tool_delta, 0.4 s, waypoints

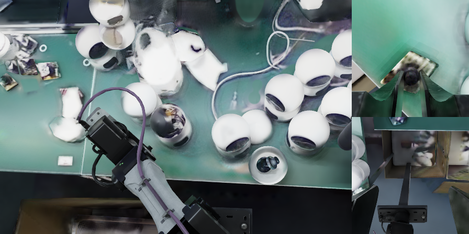R 617 749 254, 3 87 48, 100 0 -6, 87. L -300 1029 176, -39 85 35, 68 1 73, 19. Camera 1060, -18 95 24, 98 18 0

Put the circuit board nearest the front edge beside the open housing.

R500500500 L500500500499499500517
